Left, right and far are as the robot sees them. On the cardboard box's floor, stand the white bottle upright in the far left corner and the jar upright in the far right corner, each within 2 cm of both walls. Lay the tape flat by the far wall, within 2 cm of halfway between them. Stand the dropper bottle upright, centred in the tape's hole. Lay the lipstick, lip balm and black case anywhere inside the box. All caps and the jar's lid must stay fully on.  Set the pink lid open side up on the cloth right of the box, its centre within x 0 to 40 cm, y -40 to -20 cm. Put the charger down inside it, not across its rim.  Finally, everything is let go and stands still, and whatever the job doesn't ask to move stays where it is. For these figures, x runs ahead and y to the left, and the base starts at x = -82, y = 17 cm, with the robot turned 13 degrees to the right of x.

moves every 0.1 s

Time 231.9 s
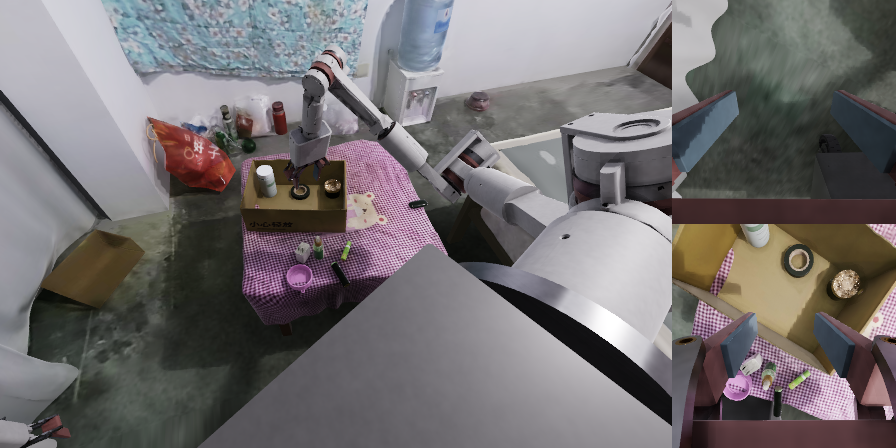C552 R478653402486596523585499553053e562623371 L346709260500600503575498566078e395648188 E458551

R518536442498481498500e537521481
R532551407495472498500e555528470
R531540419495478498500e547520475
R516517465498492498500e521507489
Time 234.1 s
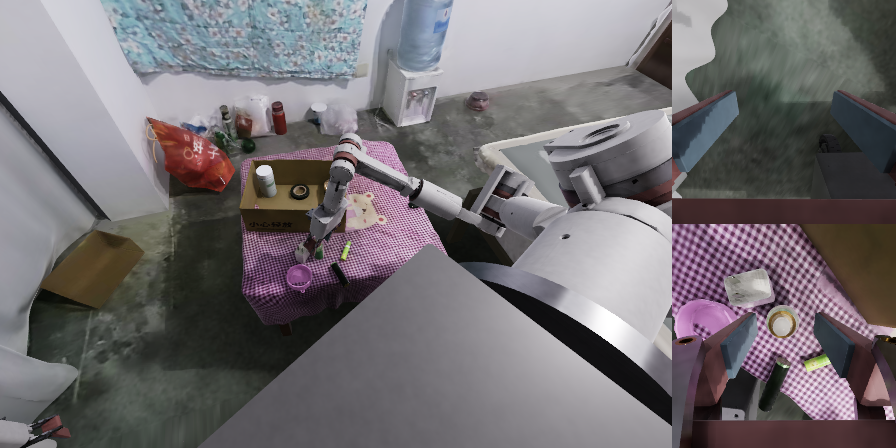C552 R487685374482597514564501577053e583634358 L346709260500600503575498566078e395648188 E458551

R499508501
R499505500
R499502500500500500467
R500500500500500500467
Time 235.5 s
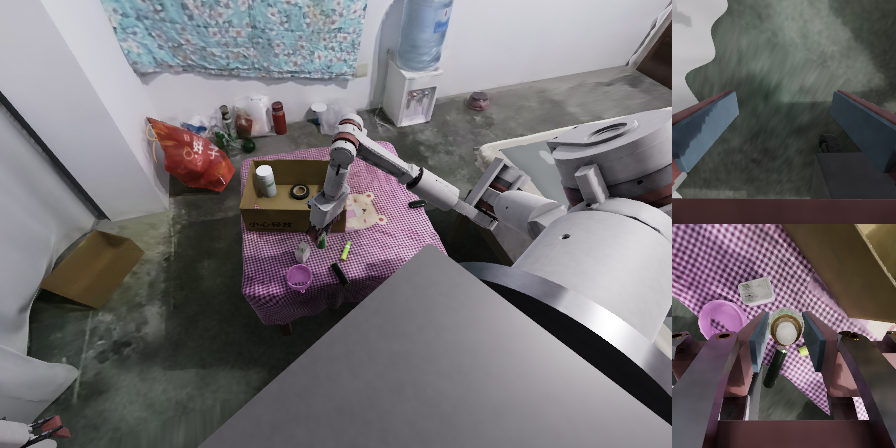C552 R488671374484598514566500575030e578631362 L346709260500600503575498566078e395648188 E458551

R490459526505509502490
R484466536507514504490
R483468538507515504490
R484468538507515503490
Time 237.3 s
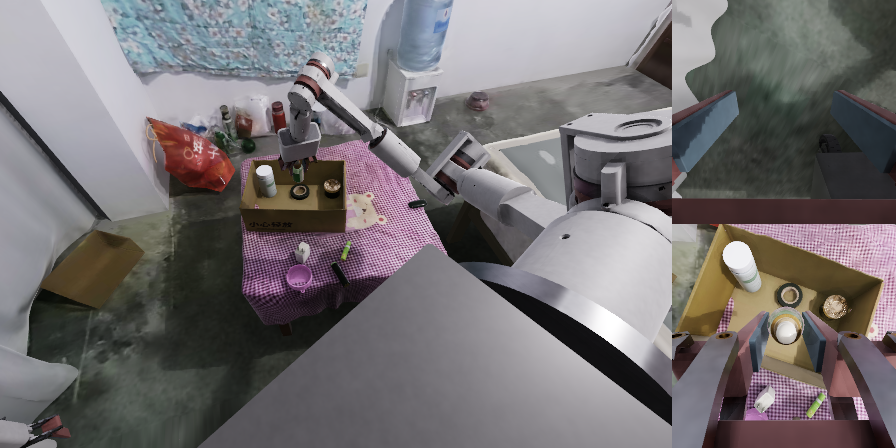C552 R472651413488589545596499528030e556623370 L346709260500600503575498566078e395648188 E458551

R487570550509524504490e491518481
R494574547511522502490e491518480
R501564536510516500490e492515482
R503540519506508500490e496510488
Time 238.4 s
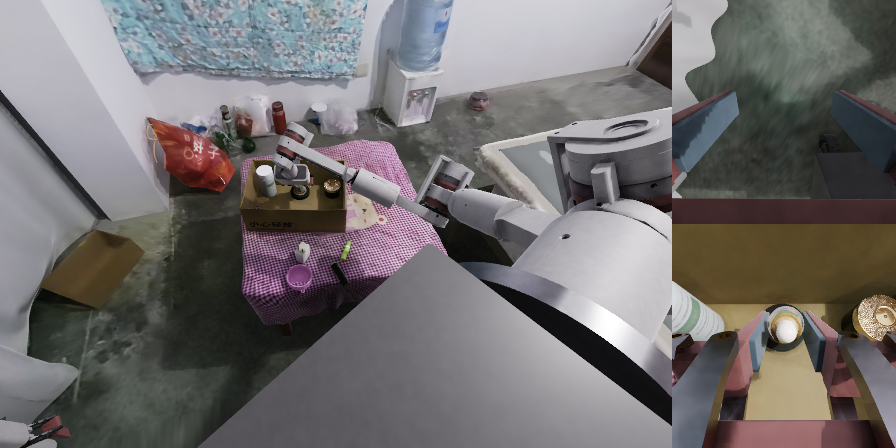C552 R470682432501580560600500499030e552631361 L346709260500600503575498566078e395648188 E458551

R499502500
R499502500
R499501500
R499501500
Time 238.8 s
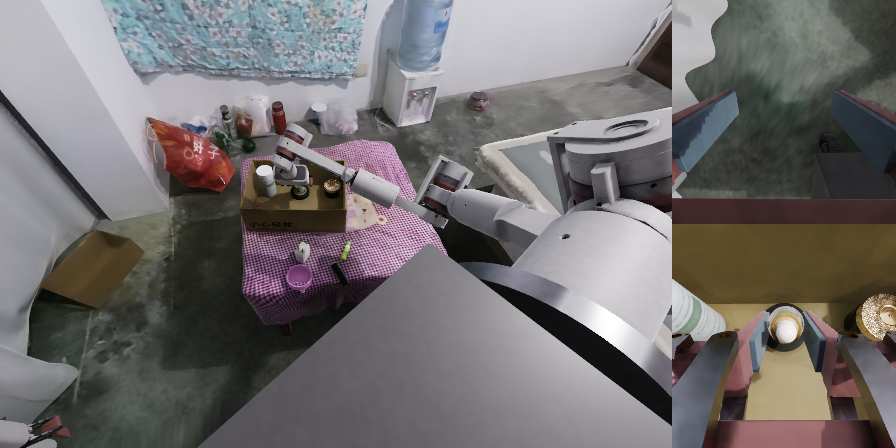C552 R469683432501580560600500499030e552631361 L346709260500600503575498566078e395648188 E458551

R499502499
R500502499
R500502500
R499501500501500500490
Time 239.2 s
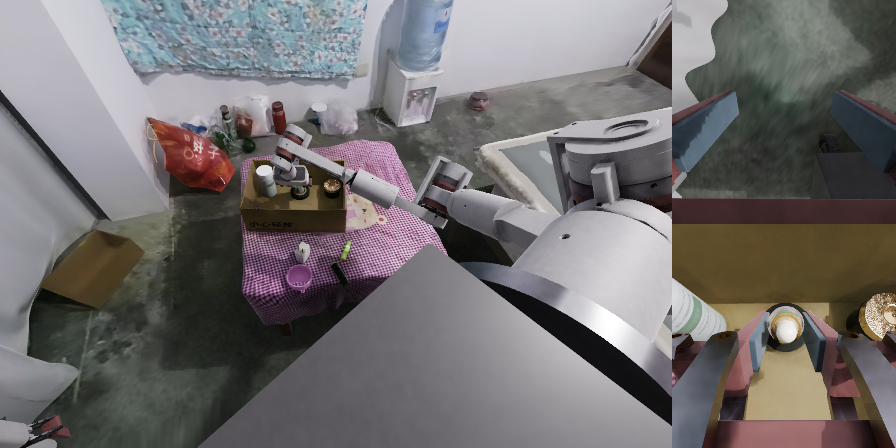C552 R469683432500580560600501498030e552631361 L346709260500600503575498566078e395648188 E458551

R499501499499500500490
R500502497496500500490
R500501498496500500490
R500500498496500500490
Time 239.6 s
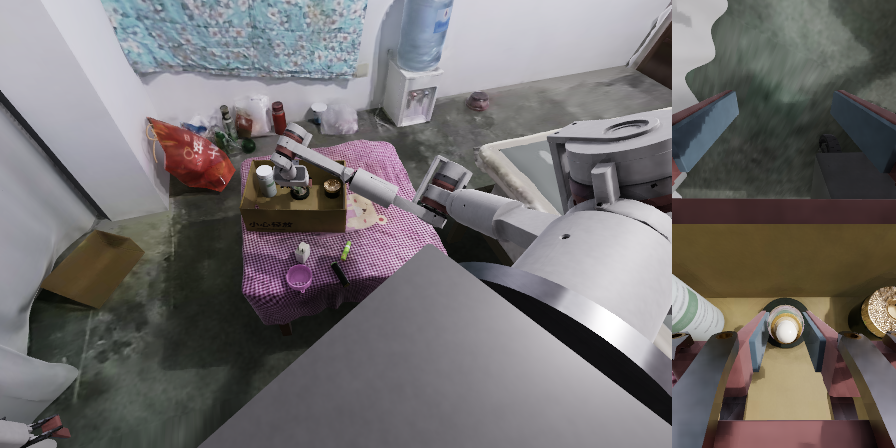C552 R469685431501582557600500499030e551631361 L346709260500600503575498566078e395648188 E458551

hold
R500501499492500500490
R500502498486500500490
R499500501488500501490
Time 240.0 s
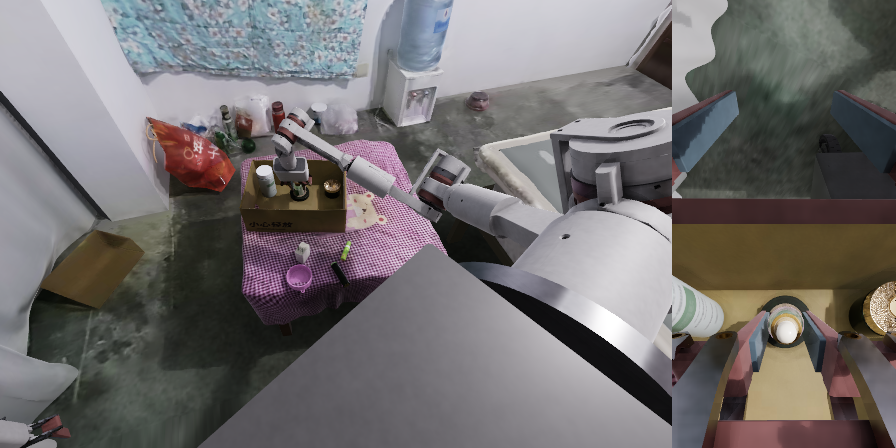C552 R469685431500589545600500499030e549628364 L346709260500600503575498566078e395648188 E458551

R500500502492500501490
R501500502494500500490
R500500502496500500490
hold
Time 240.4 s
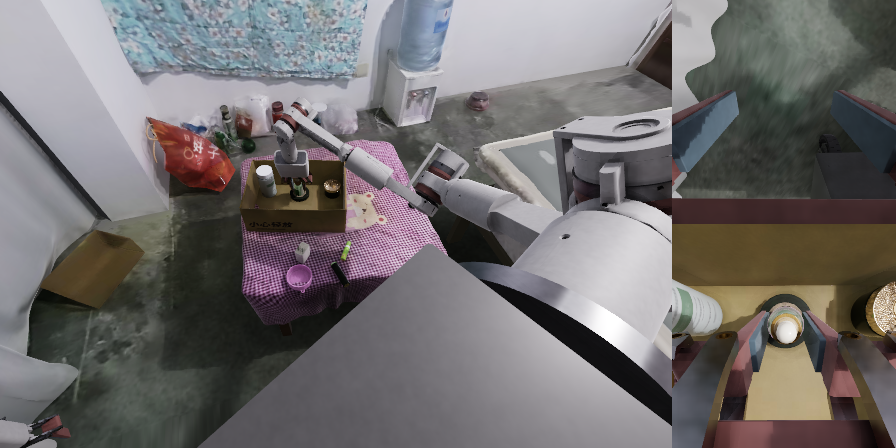C552 R469685431500593537600501499030e547626365 L346709260500600503575498566078e395648188 E458551

hold
hold
hold
R500500503494501500490
R500501506489501500490
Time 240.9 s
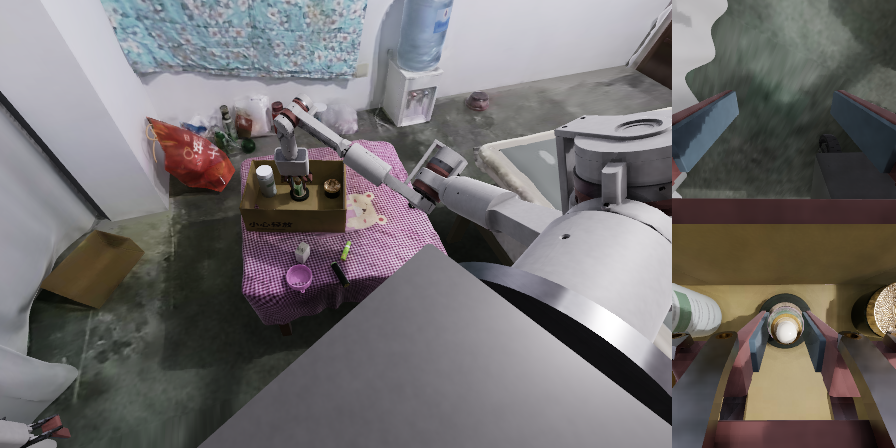C552 R469686432500595531600500499030e545624367 L346709260500600503575498566078e395648188 E458551

R500501509489501500490
R500501509491500500490
R499500506496500500514
R500499502499501500513
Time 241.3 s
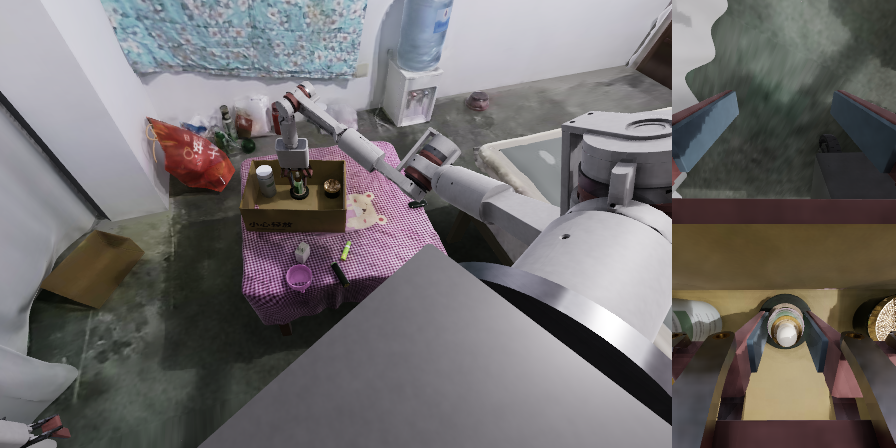C552 R468686435500598521600500498036e540619370 L346709260500600503575498566078e395648188 E458551

R500499500500500500510
hold
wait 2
R500494499
R500488499
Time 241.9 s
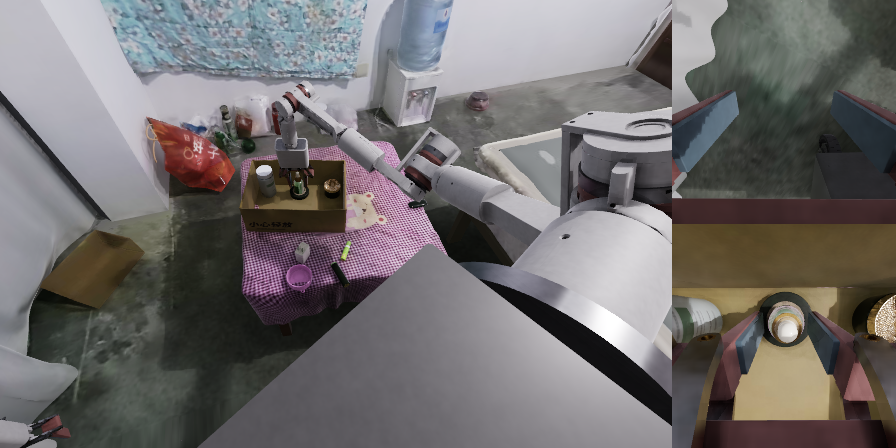C552 R468685434500598521600500499041e540619370 L346709260500600503575498566078e395648188 E458551

R500478498
R500469498e495496501
R503461492499501501500e497498500
R506458484498503501500
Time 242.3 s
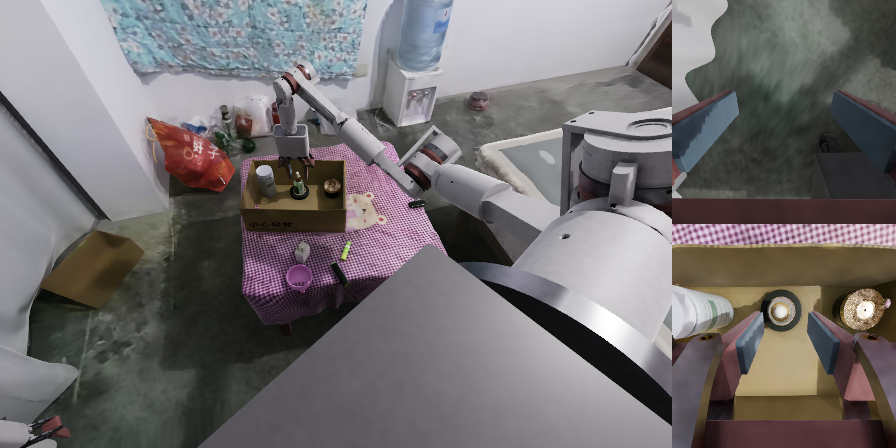C552 R470671431501598519600499497041e540618370 L346709260500600503575498566078e395648188 E458551

R513463476498505501495
R519468470496506501500
R521470468496506501500
R520470468496506501500
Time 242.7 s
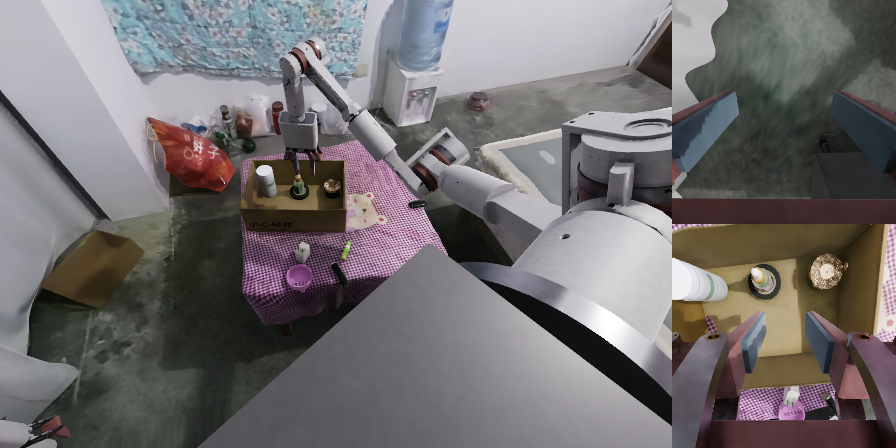C552 R478657417501599514599500488037e543619371 L346709260500600503575498566078e395648188 E458551

R521471467496506501500
R520471467496507501500e501506494
R520471468496507501500e498505494
R519470467496507502500
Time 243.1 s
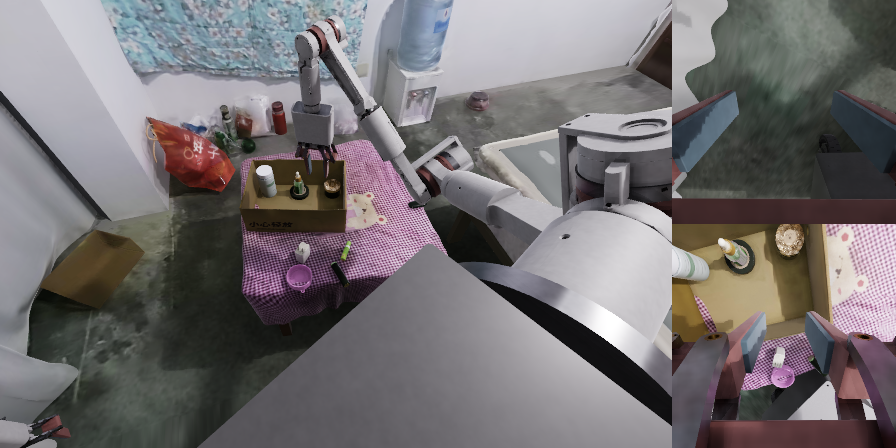C552 R488644403501600507597500477037e545621369 L346709260500600503575498566078e395648188 E458551

R519471468496506502500
R518472469496506501500
R514478476497505501500
R510484483498503501500
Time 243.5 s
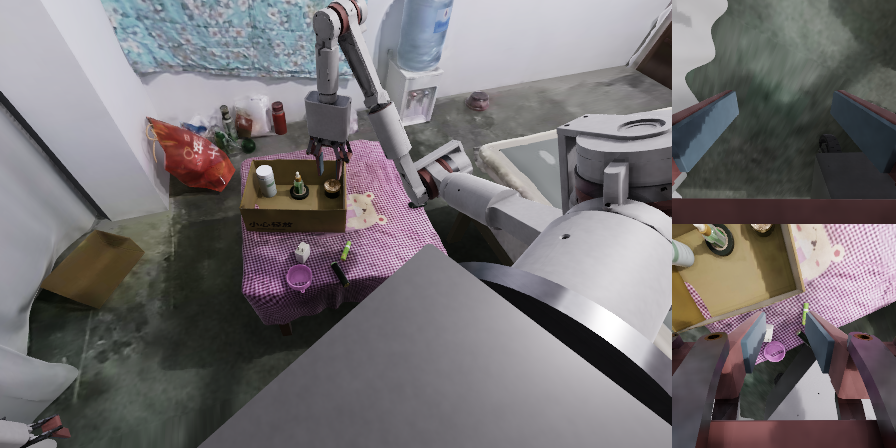C552 R495633391500600501595500469037e544621369 L346709260500600503575498566078e395648188 E458551

R505492491
R500498498
hold
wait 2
R501507501e505503499
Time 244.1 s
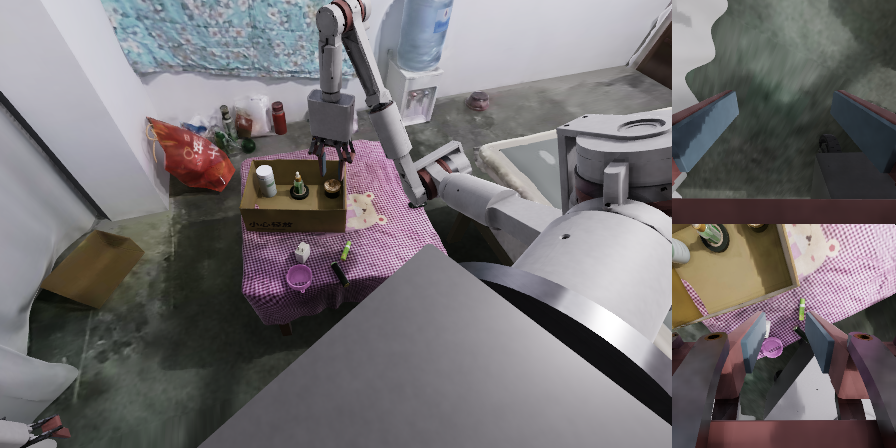C552 R496633389500600500595500468037e545622368 L346709260500600503575498566078e395648188 E458551

R502527502502501500500e520513494
R505552501503501499500e537523488
R510571494502500498500e551528482
R516581484e560528477
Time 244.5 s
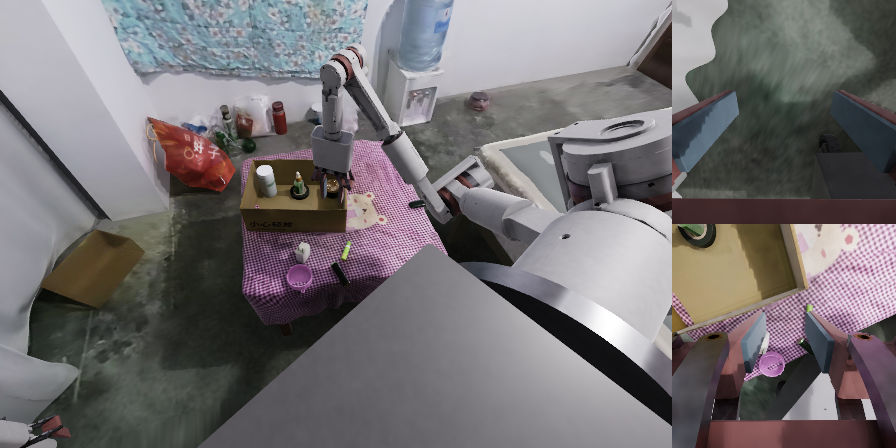C552 R497657388499600504594502467037e560630362 L346709260500600503575498566078e395648188 E458551

R521583474499499499500e563523474
R523575466498499499500e559516475
R522559466497499499500e547509480
R516535477497499500500e529504487
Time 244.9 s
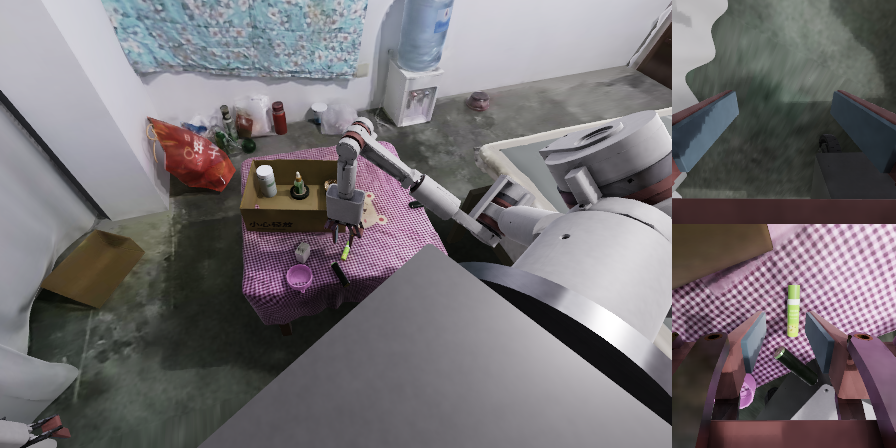C552 R505685375499600501595501469037e581637353 L346709260500600503575498566078e395648188 E458551

R508513491e511501495
R502502499
hold
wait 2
R500504499
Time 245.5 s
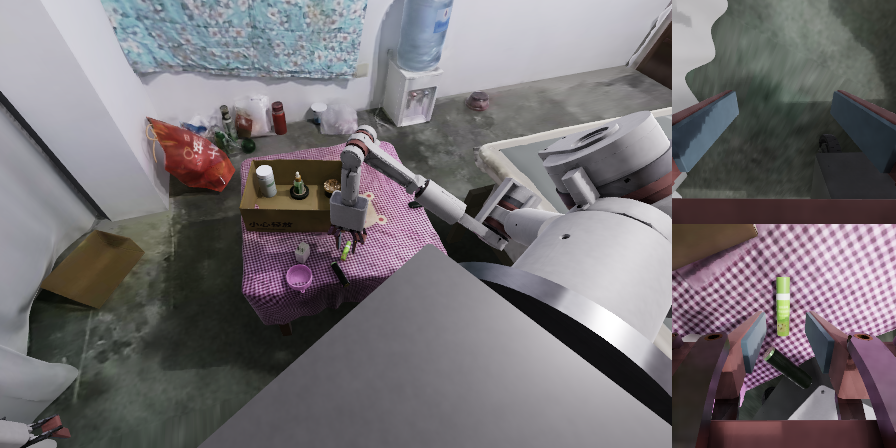C552 R505687374499600500595501469037e584638352 L346709260500600503575498566078e395648188 E458551

R500508499500501499500
R500509499
R499509499
R500509499
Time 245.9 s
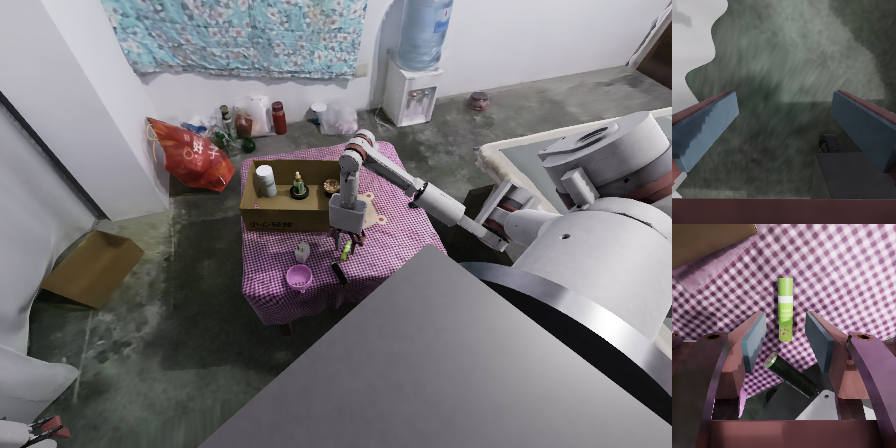C552 R505691374499600501595501468037e584638351 L346709260500600503575498566078e395648188 E458551

R501509500
R501507500
R500505499
R500503499500500500470
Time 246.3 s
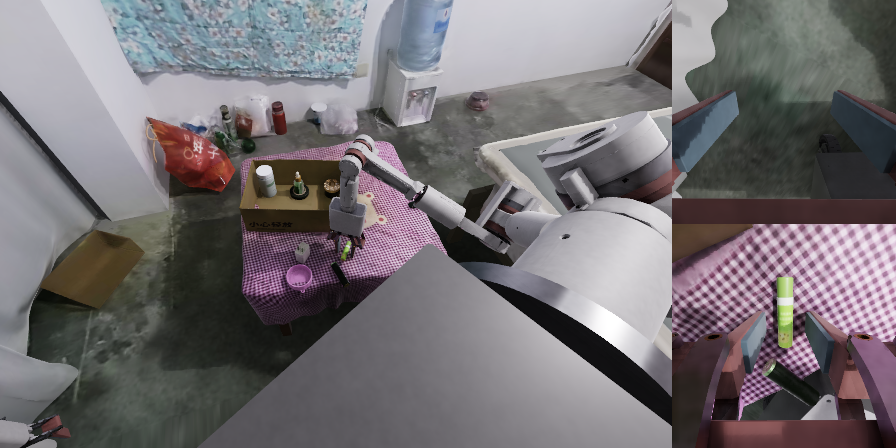C552 R505694374500600501595501468031e585639350 L346709260500600503575498566078e395648188 E458551

R500501500500500500470
R500500500500500500482
R500499500500500500495
R500499500500500500494
R500500500500500500494
R499493501
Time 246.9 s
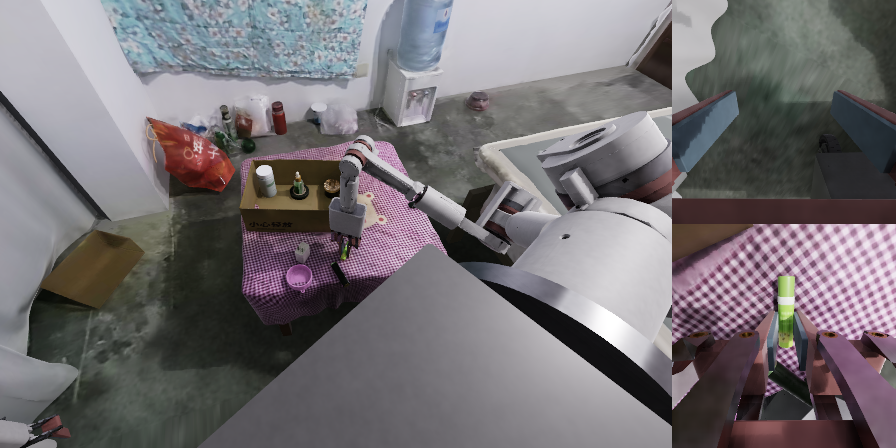C552 R505694374500600500595500467014e585639350 L346709260500600503575498566078e395648188 E458551

R499485502
R498474501
R499465501
R498456502
